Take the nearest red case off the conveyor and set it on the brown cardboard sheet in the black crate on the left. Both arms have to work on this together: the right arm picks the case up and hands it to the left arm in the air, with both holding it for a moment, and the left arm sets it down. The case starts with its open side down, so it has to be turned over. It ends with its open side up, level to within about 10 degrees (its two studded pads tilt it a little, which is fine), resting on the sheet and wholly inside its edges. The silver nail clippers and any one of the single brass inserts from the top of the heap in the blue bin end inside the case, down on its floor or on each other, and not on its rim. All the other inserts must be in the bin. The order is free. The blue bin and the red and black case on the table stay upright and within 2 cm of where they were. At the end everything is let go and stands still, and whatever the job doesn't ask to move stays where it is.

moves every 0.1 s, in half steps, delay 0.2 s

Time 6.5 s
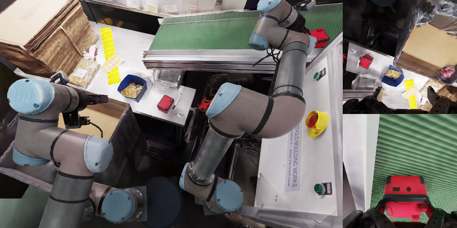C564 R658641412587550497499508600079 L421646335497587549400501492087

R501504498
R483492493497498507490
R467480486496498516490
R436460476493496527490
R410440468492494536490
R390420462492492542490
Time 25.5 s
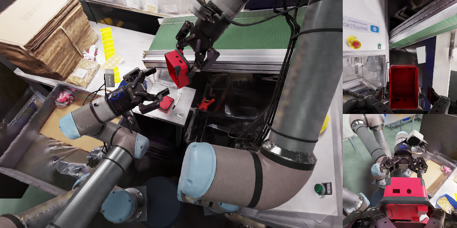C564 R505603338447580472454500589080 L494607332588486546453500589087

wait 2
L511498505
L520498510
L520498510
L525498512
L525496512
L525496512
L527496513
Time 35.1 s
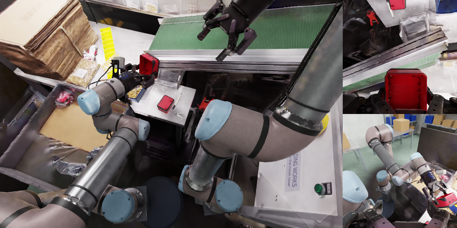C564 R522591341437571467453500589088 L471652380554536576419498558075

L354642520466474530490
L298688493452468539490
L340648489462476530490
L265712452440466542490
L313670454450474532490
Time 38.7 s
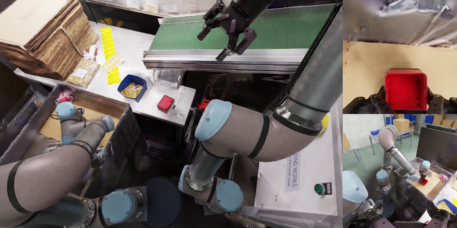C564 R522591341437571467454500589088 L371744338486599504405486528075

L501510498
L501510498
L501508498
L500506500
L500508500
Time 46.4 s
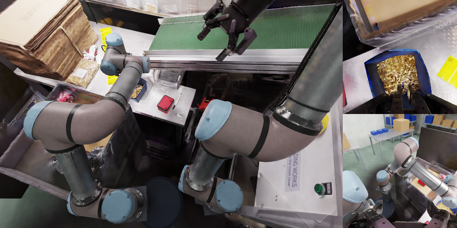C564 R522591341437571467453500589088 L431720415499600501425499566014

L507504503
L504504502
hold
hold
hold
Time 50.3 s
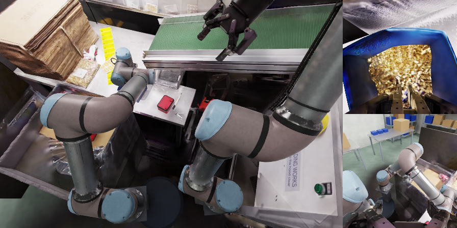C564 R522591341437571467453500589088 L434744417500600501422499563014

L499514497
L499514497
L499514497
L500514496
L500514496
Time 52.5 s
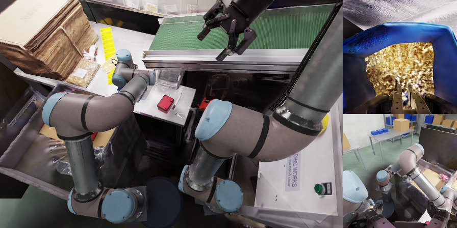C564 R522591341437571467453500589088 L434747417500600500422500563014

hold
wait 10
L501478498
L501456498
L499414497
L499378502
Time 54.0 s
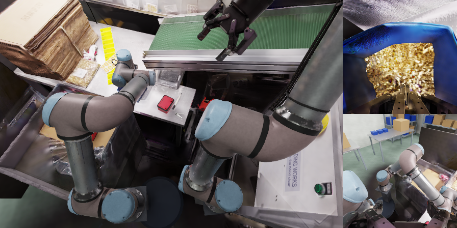C564 R522591341437571467453500589088 L434747417500600500422500563003

L491358490
L483346478
L464356451
L446366431
L442388425
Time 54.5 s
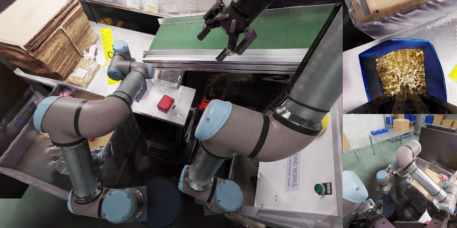C564 R522591341437571467453500589088 L434730416500600500422500563003

L443410423
L456438443
L470462462
L483480478
L492490488
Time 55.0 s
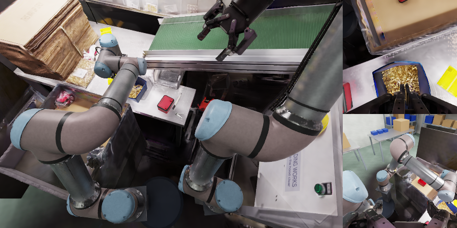C564 R522591341437571467453500589088 L426714406500600501422499563003

L496494494
L497496497
hold
hold
hold
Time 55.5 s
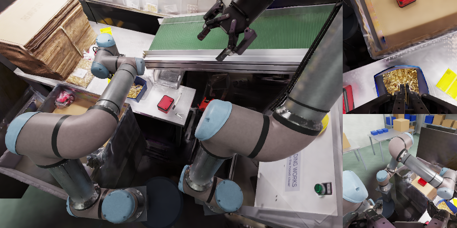C564 R522591341437571467453500589088 L425712404500600501422499563003

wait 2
L490504494502498501497
L457514472502494501497
L412528436503486503497
L361542392504478506497
L318558342505470509497
L348548363505474509497
L335558327504470510497
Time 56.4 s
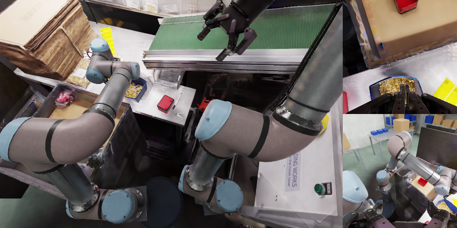C564 R522591341437571467454500589088 L415715397499600501419498559003

L331566295504466510497
L366554329504472510497
L363560300504470510497
L372564284504468510497
L402550326503474508497
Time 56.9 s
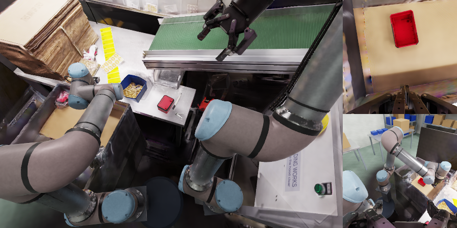C564 R522591341437571467454500589088 L392723374494600503412493547003

L412552318503474508497
L430546333501478507497
L447540360501482507497
L463528401500488504497
L479518440501492503497
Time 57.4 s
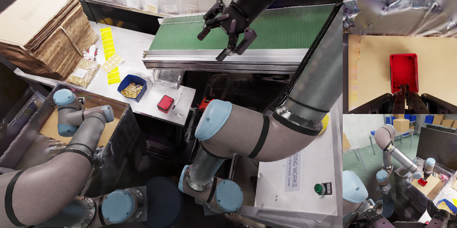C564 R522591341437571467454500589088 L375731343488599503406488532003

L489510468
L495504485
L497502492
hold
hold
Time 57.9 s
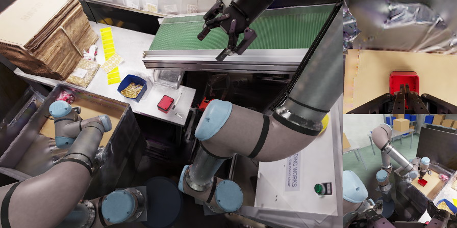C564 R522591341437571467454500589088 L372734334487599503405486528003

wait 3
L500510504
L498520506
L497532507
L498540506
L496544505
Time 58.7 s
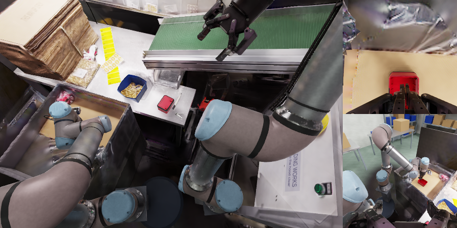C564 R522591341437571467454500589088 L371735334487599504405486528003

L495546502
L495546502
L495546502
L496542500
L496536500
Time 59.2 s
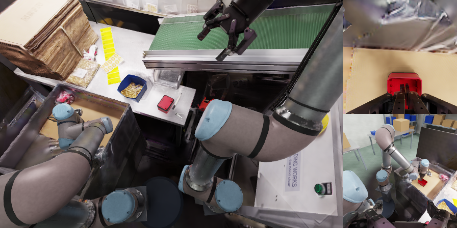C564 R522591341437571467454500589088 L371740334487599504405486528003

L496530500
L498524499
L498516499500500500514
L500510500500500500511
L500506500498500499511
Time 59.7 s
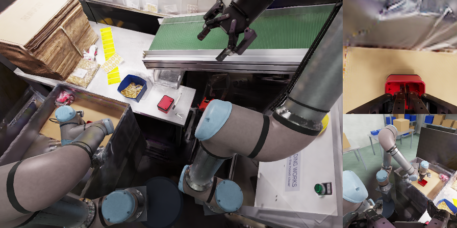C564 R522591341437571467454500589088 L370746335487599504405486528003

L500504500498500499511
hold
hold
hold
hold
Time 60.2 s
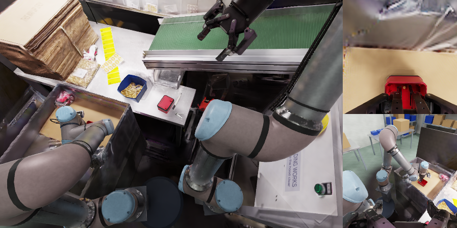C564 R522591341437571467454500589088 L370747334487599503405486528014

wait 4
L503478499
L507456499
L514418497
L520388498
L545376505502500501535
L568374513502500501535
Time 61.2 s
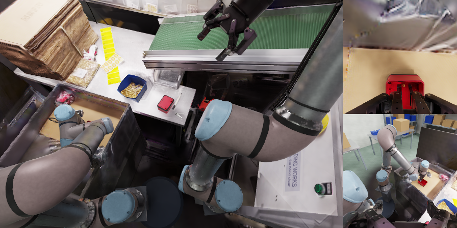C564 R522591341437571467454500589088 L370743334487599503405487528014

L591380520502500501535
L606388526499500502535
L602404526499500502522
L594418523499500502506
L567442516
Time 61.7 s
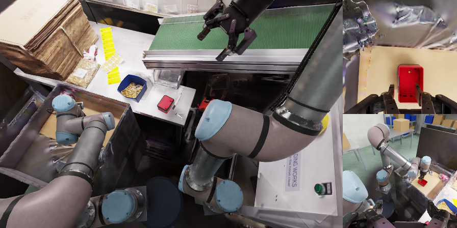C564 R522591341437571467454500589088 L381725336487599503405486528047

L543462511
L524478505
L512488503
L506494502
hold
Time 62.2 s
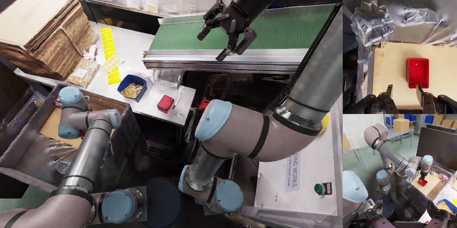C564 R522591341437571467454500589088 L391716339486599503405486528050

L497502501
L496504498
L496504498
L496504498
L496506498
L497506497
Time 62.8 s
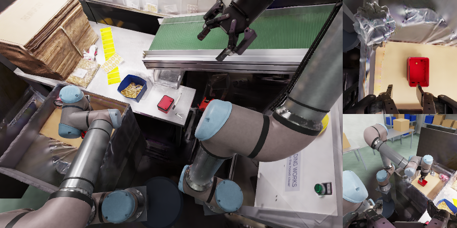C564 R522591341437571467454500589088 L391715339486599503405486528050

L499504497
hold
hold
hold
hold
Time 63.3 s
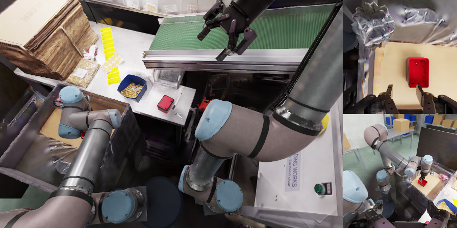C564 R522591341437571467454500589088 L391716339486599503405486528050

L513500512501506498500
L545502542499522497500
L598508583497548497500
L663514629493578495500
L736522663492608493500
L704520635493592495500
L759528638492608493500
L698522598493580495500
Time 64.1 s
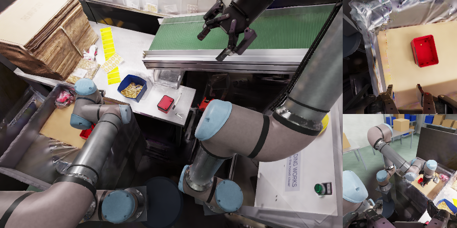C564 R522591341437571467454500589088 L408718352489599504417489554050

L758530598491600494500
L700524570495576496500
L766534567493598495500
L707528547495576496500
L766538537493594495500
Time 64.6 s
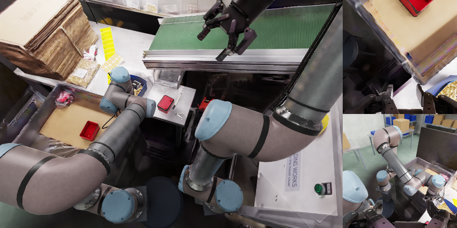C564 R522591341437571467454500589088 L442722368494600504451494587050

L705530523495572496500
L747538509493584495500
L764542493493590495500
L714534490495572496500
L705534480495570496500
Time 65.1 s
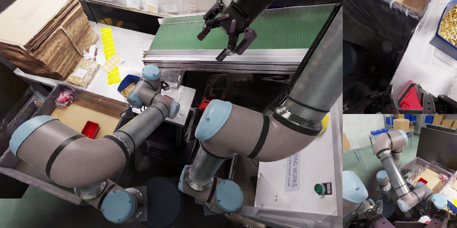C564 R522591341437571467454500589088 L476727373498600502493498600050

L658528478497554497500
L613520483499538497500
L571512490501524498500
L539506494500512500500
L520502499
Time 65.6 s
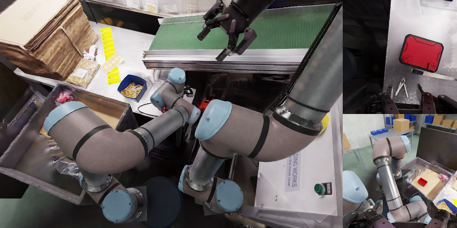C564 R522591341437571467454500589088 L504732370500600500526500597050

L511500500
L506498502
L504498502
hold
hold
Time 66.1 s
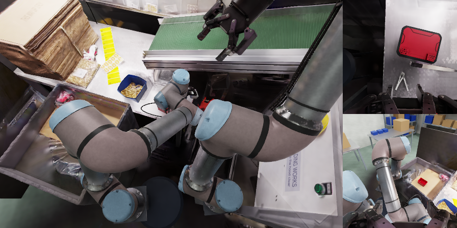C564 R522591341437571467454500589088 L508733370500600500529500596050

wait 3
L498512499
L497522497500502500500
L497534497
L496542494500504500500
L496546494
L496548494500506500500
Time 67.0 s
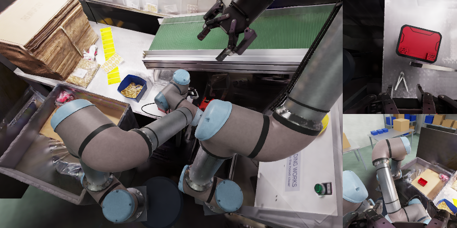C564 R522591341437571467454500589088 L508735370500600500530500595050

L498550495
L498550495
L497550497
L497550497
L499544497
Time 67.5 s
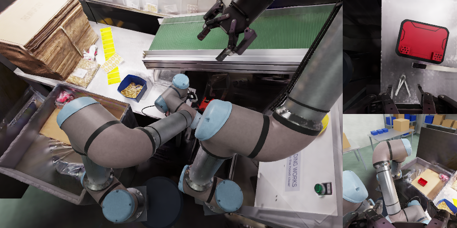C564 R522591341437571467454500589088 L508741370500600500532500595050

L499538497
L499530497
L499524497
L499518497
L499512497
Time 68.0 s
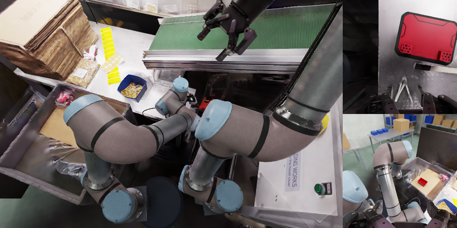C564 R522591341437571467453500589088 L508747369500600500532500595050

L499508497500502500460
L499504497500502500460
L499504497500500500460
L498502499
L500502500500500500463
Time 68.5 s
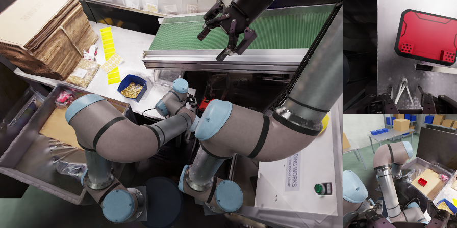C564 R522591341437571467454500589088 L508749369500600500533500595043

L500500500500500500479
L500500500500500500488
L500500500500500500488
L500500500500500500488
hold
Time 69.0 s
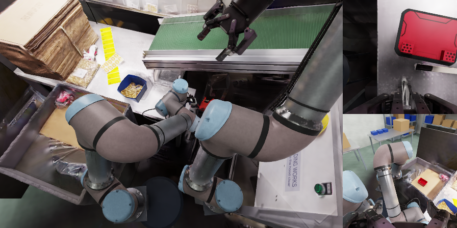C564 R522591341437571467453500589088 L508749369500600500533500594012

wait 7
L500478500
L498456499
L496414498
L496376500
L465364495
L438362488
L408370482
L390378479
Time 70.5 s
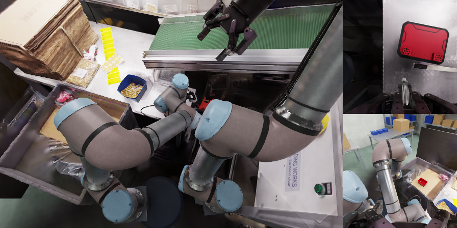C564 R522591341437571467454500589088 L507739369499600500533500594012

L377386474
L371390471
L368390470
L366392469
L366392469
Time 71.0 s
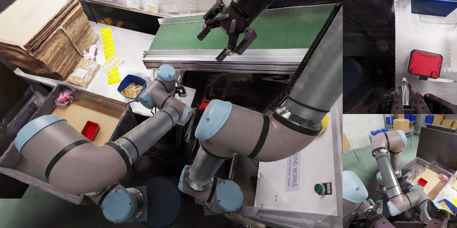C564 R522591341437571467453500589088 L490720365500600500533500594012

L366392469
L379404473
L395414477
L427436483
L454456490
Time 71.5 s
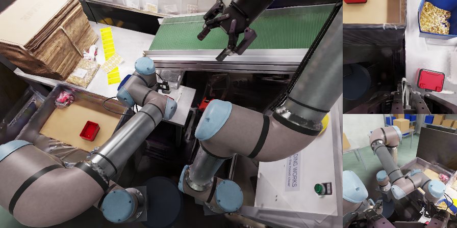C564 R522591341437571467453500589088 L472706361500600500533500594012

L474474494
L488484497
L494490500
L497492501
L499492502
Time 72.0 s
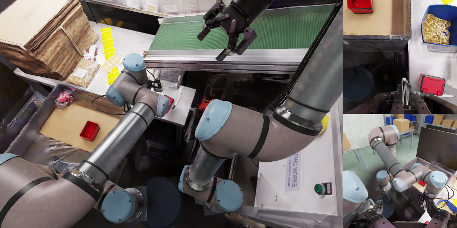C564 R522591341437571467453500589088 L463699359500600500533500594012

L499494502
hold
hold
hold
hold
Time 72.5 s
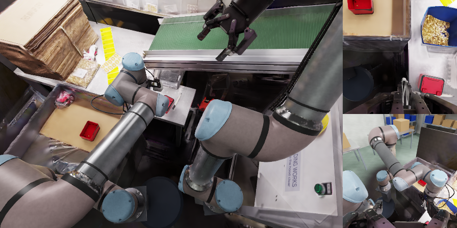C564 R522591341437571467453500589088 L463698359500600500533500594012

hold
L493506501500496500490
L467518508500482500490
L427536516502462501490
L377558521503438503490
L328576521505412504490
L281592513506392507490
L244606498508374507490
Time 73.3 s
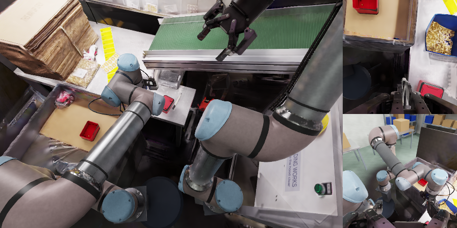C564 R522591341437571467453500589088 L456701361500600501520499598012

L294586492507398505490
L278590472509392506490
L267594451509386506490
L315574455507408505490
L300580434509398506490
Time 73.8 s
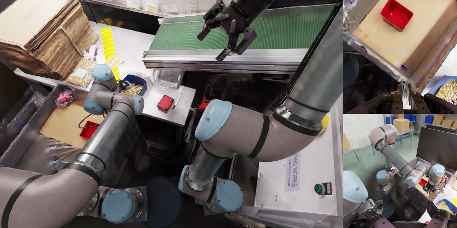C564 R522591341437571467453500589088 L423714362496600504464495593012

L299580416509396506490
L295582399509390506490
L305580391508394507490
L333568396507406505490
L375552415505430504490
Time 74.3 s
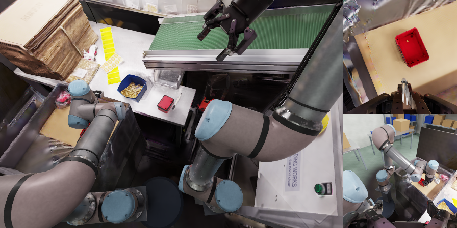C564 R522591341437571467453500589088 L392726352490599505421490561012

L421536440503454503490
L455522462501474503490
L476514479501486503490
L489508489499492502490
L494506493
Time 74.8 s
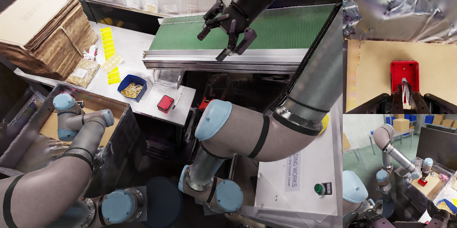C564 R522591341437571467454500589088 L375732341487599503406487530012

L498504495
L499504497
hold
hold
hold
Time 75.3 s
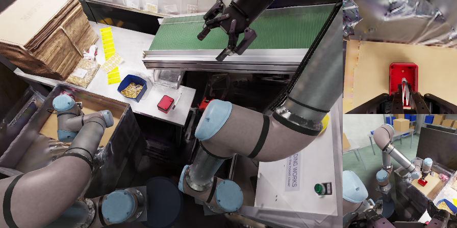C564 R522591341437571467454500589088 L373733340486599503405486527012

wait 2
L500510500
L497520501501498498490
L495530502501496498490
L493536501
L493540501
L493542501
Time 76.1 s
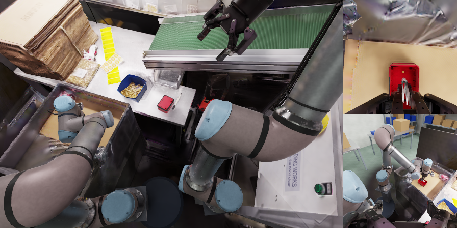C564 R522591341437571467454500589088 L373735340486599502405486527012

L493544501
L495544502
L495540502
L495534502
L496528500
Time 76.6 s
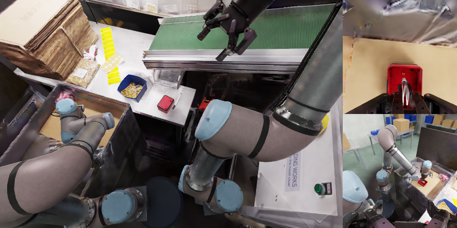C564 R522591341437571467454500589088 L372741340487599502404487526012

L497522501
L497514501502498501524
L499508502502498501524
L499504502502498501524
L500502500500500500524
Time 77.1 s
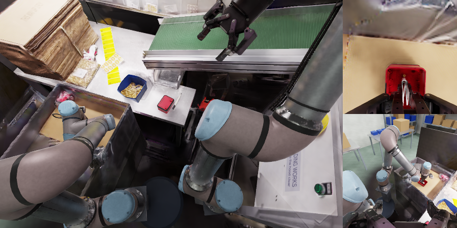C564 R522591341437571467454500589088 L372746340487599503404487526012

L500500500500500500516
hold
hold
hold
hold
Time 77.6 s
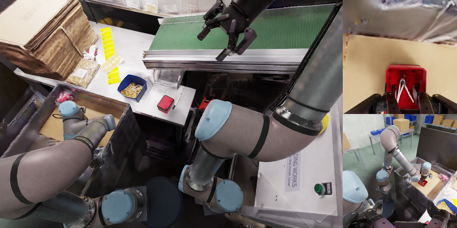C564 R522591341437571467454500589088 L372746340487599503404486525036

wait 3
L502478501
L504456500
L511416500
L515384500
L518360499
L520346498
L520356498
L519370497
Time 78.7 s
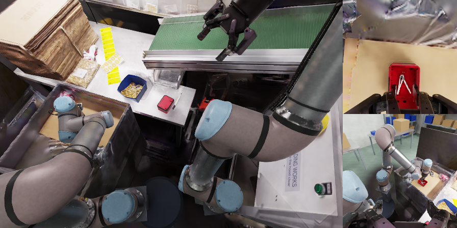C564 R522591341437571467454500589088 L373734340487599502404487525036

L514408497
L507440499
L504466500
L502482501
L500490500
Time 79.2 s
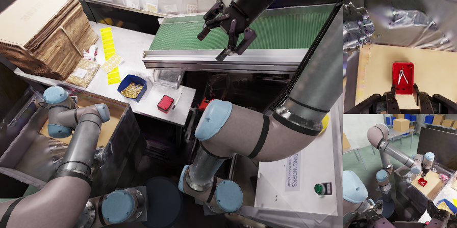C564 R522591341437571467454500589088 L376717339487599503404487525036

L499494502
hold
hold
hold
hold
